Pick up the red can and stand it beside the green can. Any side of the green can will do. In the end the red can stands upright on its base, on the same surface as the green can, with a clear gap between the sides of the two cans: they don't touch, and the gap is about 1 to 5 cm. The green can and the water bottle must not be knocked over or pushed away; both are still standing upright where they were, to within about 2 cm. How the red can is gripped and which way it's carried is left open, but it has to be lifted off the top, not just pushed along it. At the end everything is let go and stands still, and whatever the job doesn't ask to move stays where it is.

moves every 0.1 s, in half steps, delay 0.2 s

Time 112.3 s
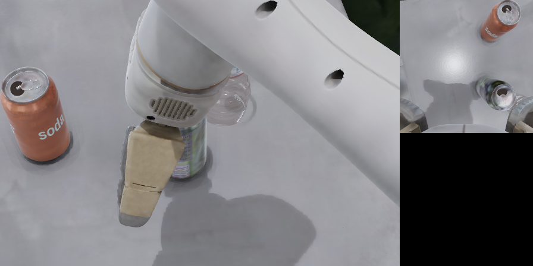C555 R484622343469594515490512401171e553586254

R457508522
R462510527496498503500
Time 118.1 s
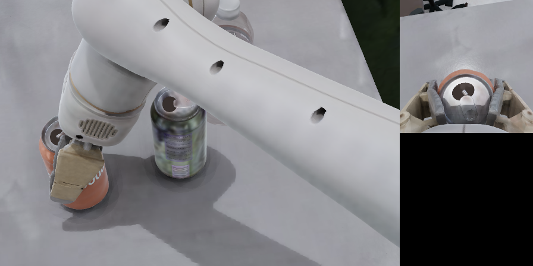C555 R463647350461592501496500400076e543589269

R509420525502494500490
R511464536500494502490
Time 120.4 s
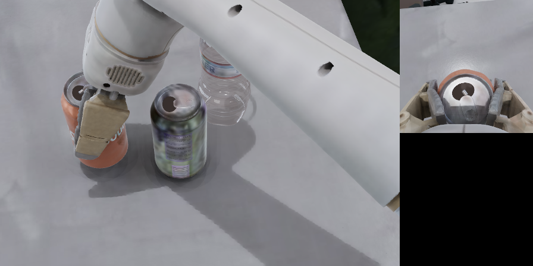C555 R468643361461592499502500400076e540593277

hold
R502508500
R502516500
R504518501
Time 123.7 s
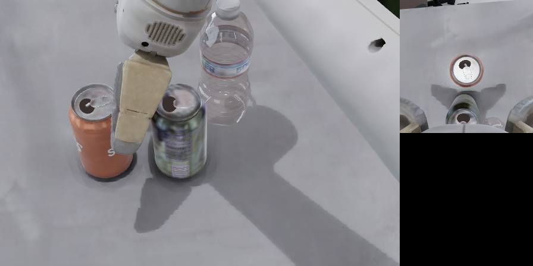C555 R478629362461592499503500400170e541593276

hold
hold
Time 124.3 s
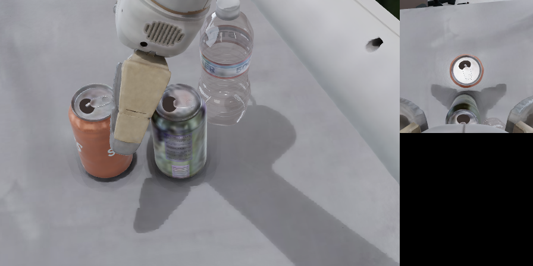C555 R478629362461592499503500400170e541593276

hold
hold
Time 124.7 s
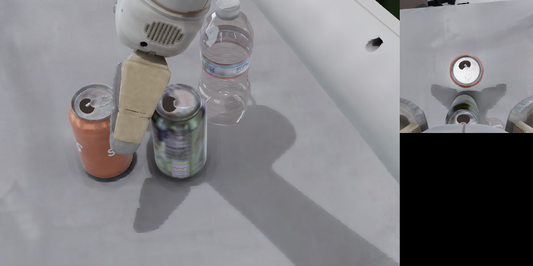C555 R478629362461592499503500400170e541593276

hold
hold
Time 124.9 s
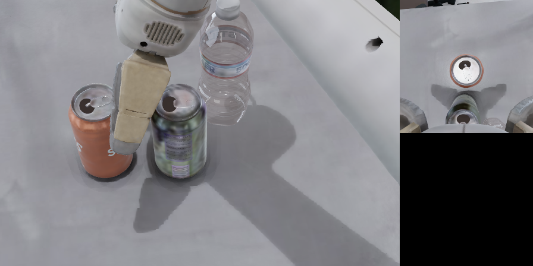C555 R478629362461592499503500400170e541593276

done
